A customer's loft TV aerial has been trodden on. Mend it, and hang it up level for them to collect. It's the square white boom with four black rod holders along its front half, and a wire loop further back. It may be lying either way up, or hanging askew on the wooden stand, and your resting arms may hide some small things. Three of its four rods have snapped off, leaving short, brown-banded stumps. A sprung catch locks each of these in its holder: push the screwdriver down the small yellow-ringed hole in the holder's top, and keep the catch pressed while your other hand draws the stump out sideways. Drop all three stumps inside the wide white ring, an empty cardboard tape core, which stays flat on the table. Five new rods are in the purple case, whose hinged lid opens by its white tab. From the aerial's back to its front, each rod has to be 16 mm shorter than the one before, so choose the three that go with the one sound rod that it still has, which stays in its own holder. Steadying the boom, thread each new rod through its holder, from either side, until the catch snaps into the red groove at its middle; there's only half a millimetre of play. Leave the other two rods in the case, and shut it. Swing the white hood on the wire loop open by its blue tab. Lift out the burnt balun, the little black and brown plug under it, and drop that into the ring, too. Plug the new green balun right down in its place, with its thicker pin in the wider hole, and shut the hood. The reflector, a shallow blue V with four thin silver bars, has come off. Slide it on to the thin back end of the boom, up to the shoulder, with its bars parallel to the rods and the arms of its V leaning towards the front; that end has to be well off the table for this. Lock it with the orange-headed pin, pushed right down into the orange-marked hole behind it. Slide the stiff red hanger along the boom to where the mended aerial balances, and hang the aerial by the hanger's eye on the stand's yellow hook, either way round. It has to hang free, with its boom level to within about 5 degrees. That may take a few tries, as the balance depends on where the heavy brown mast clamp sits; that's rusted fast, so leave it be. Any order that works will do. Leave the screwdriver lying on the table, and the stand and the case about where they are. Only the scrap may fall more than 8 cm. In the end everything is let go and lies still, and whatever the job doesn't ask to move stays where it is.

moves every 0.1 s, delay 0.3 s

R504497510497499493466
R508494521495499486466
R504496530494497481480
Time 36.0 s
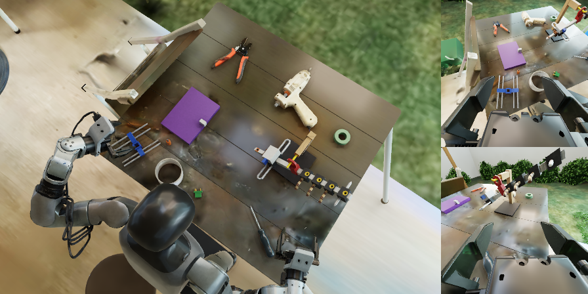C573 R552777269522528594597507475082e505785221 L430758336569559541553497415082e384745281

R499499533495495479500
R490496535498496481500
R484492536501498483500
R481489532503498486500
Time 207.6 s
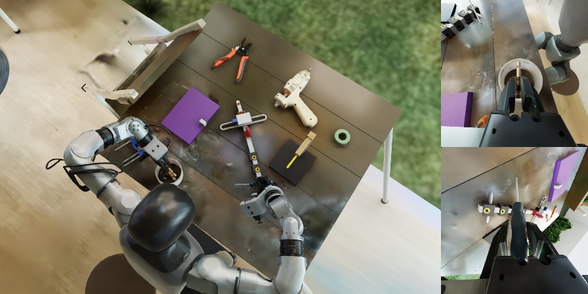C573 R527783306481582555456443570027e535739235 L455794320551565444429496430008e404739318

R499508484498516518490
R499508484497516518490
R499508484497516518490
R498509484497516518490
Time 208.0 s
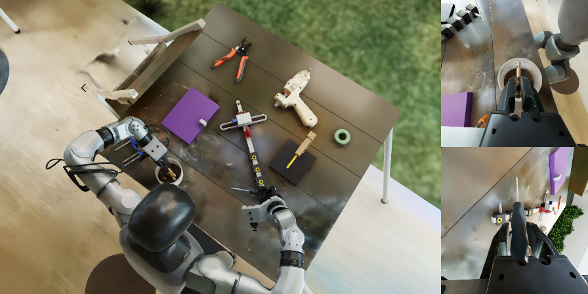C573 R527786299476579556482439577027e534738229 L454794320551565444428496431008e404739318

R499509483498516517490
R499509483498516517490
R500509482497516518490
R499509483497516518490
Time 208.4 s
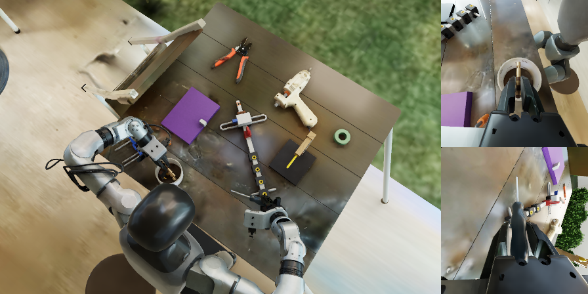C573 R528790293472576559509441581027e532737224 L454794320551565444428497431008e404739318

R500509482497517518490
R502509482497517518490
R501509482497517518490
R502509482498517517490
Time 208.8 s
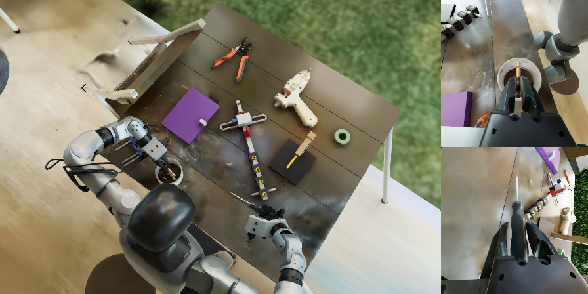C573 R528794286469572562538450578027e530735221 L454794320551565444428497430008e404739318

R502509481497517517490
R503509481497517517490
R503509481497518517490
R504509480497518517490
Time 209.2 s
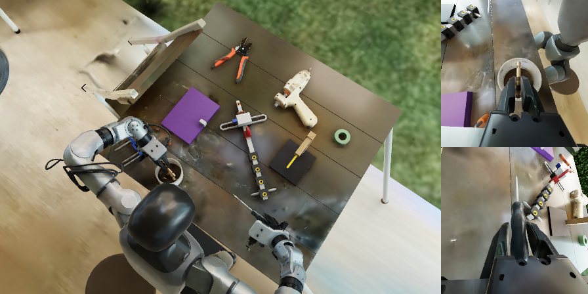C573 R528797279467568565561463570027e529735219 L454794320551565444428496430008e404739318

R504509480497518517490
R504509480496517517490
R502509480496517517490
R501507486498512512490
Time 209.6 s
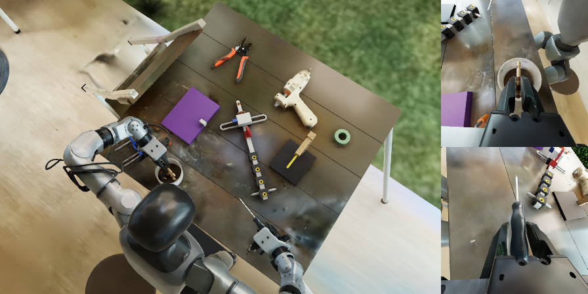C573 R529800274467564569578476558027e528735218 L454794320551565444428496430008e404739318

R500508488498510510490
R500509489498509509490
R501509487497509509490
R501507490498506507490
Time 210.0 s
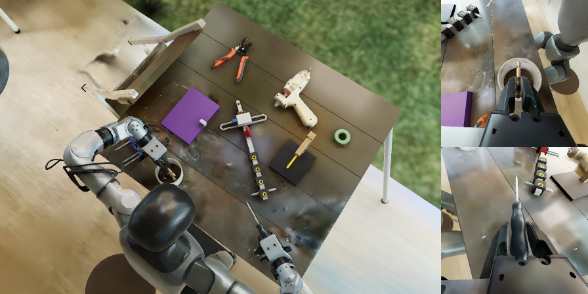C573 R530802269469561573589491545027e528736217 L454794320551565444428496430008e404739318

R500507493498504504490
R499509494499502503490
R499511494498502502490
R499512494498502502490
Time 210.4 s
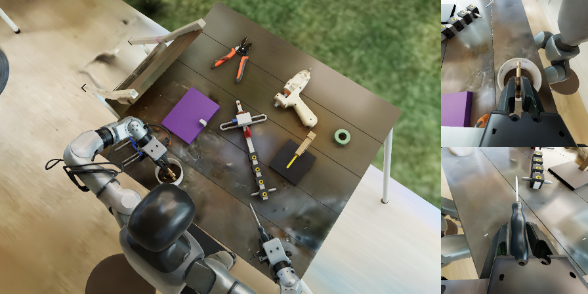C573 R530804267470560574592498539027e528738217 L454794320551565444428496430008e404739318

R499509494
R499507494
R499505494
R498505494
